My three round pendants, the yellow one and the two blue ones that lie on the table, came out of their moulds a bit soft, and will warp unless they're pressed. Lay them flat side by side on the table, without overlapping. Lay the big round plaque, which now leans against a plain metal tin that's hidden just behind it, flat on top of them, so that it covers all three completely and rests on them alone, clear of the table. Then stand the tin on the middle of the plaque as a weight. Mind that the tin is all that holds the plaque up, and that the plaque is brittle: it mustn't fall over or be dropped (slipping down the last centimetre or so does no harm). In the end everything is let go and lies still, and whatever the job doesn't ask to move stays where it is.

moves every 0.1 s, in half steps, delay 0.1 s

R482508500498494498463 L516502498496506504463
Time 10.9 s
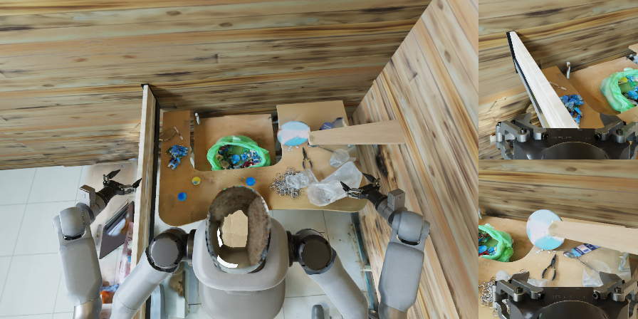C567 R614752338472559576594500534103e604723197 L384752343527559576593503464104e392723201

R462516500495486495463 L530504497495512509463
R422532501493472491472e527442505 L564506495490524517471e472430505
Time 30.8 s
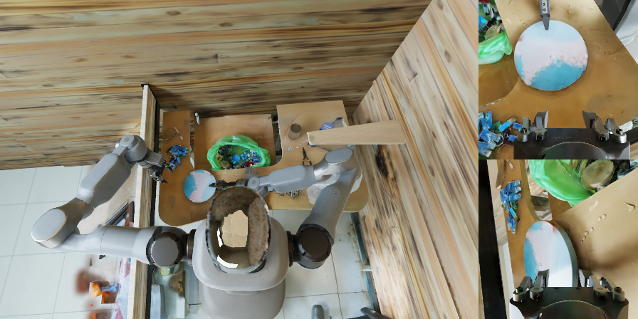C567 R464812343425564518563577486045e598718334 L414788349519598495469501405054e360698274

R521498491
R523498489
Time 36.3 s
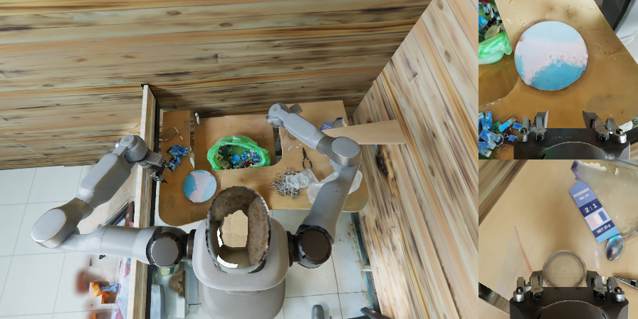C567 R576806422542588522546500411060e595709338 L414788349519598495469501405054e360698274

R500500500500500500487
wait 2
R494478501
R490456499
R488446503
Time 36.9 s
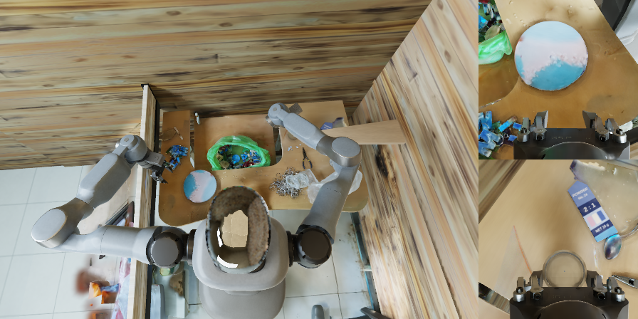C567 R575803421543588521546499411060e595708338 L414788349519598495469501405054e360698274

R491448509
R496470504
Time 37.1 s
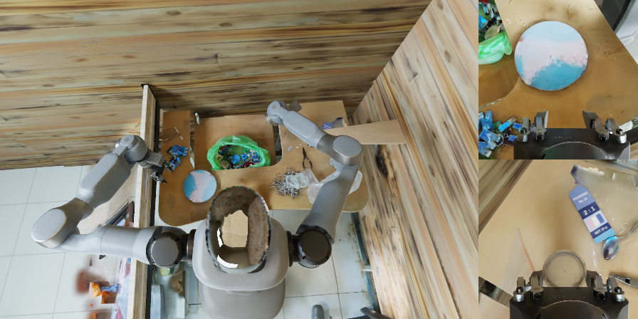C567 R574799421542588521546499411060e595707338 L414788349519598495469501405054e360698274

R498484504
R500492502
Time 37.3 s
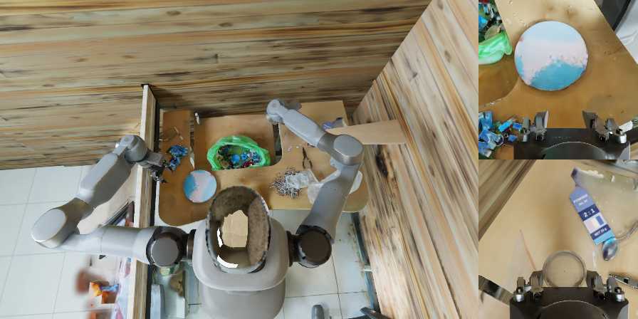C567 R574798422542588521546499411060e595706338 L414788349519598495469501405054e360698274

R502492504
R502492504
R502494504
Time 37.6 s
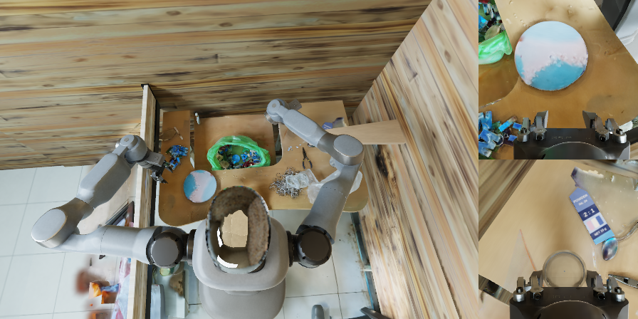C567 R574797422542588521546500411060e595705338 L414788349519598495469501405054e360698274

R502496502
hold
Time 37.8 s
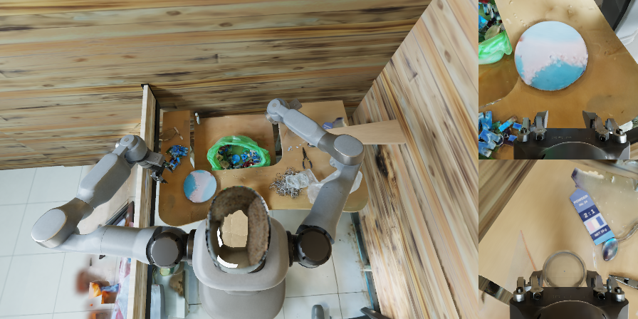C567 R574797422542588522546500411060e595705338 L414788349519598495469501405054e360698274

hold
hold
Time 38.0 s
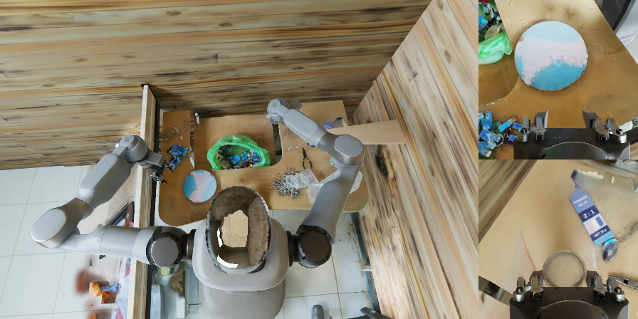C567 R574797422542588522546500411060e596705338 L414788349519598495469501405054e360698274

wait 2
R481486494500494500490
R462472488500490500490
R431452476500480500490
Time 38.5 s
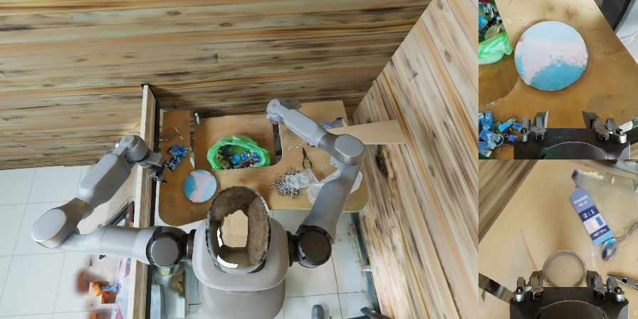C567 R571794421542588523549499413060e596704338 L414788349519598495469501405054e360698274

R409438466500472500490
R395444448500460502490
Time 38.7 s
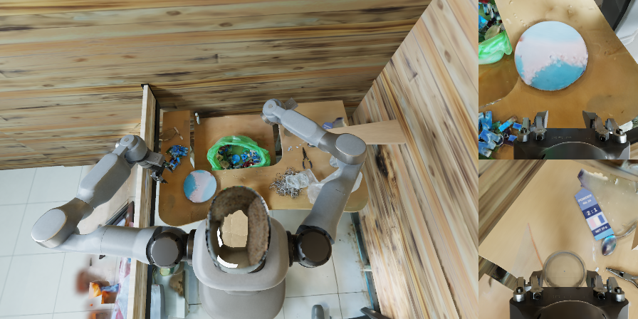C567 R563788417540588526556499417060e596700338 L414788349519598495469501405054e360698274

R392456436500454502490
R396478417500450500490
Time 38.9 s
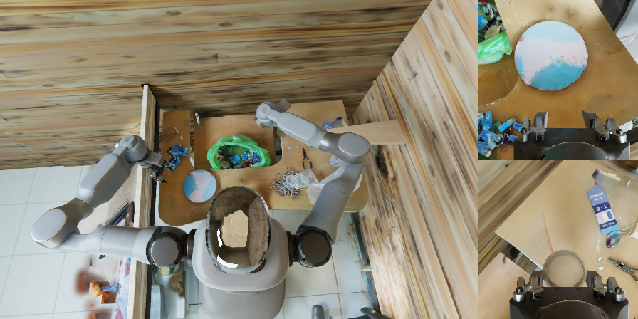C567 R553783412534588532569500427060e598698337 L414788349519598495469501405054e360698274

R395488412500446500490
R398496405498444500490
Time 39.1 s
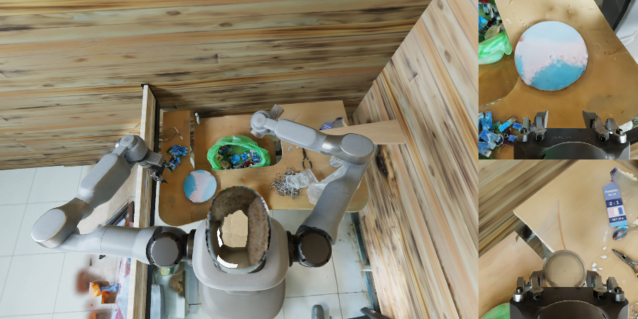C567 R542781404528588538581500441060e599696336 L414788349519598495469501405054e360698274

R400498405500444500490e498466498
R399498407500446500490e488460503
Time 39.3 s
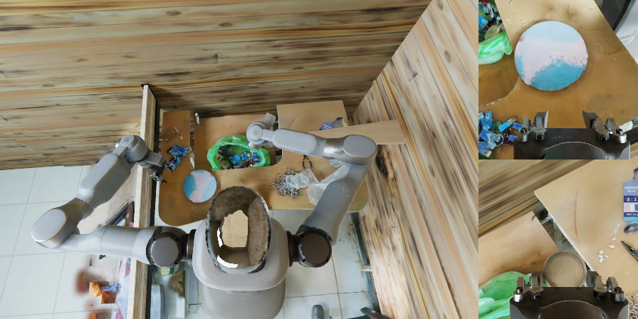C567 R532781395520588543591500458060e599693336 L414788349519598495469501405054e360698274

R398498405500446498490
R391502412500444500490
